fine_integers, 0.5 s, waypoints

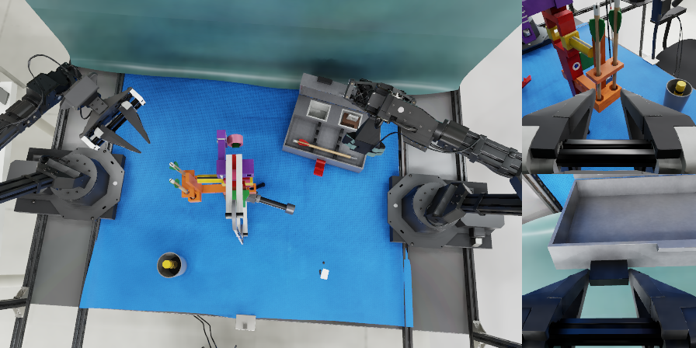R 238 -272 231, 54 -12 -83, 24 97 1, 36. L 47 248 287, -58 -78 -23, -79 61 -6, 23. Camera -195 -21 1047, 25 1 -97, 8 -100 1
23752,-27193,23059,3175,25318,-779,3606,4704,24841,28719,7833,-16900,6937,2301

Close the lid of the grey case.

16782,-25548,19809,2587,22949,-1006,2881,4743,24822,28758,7797,-16938,6961,2364
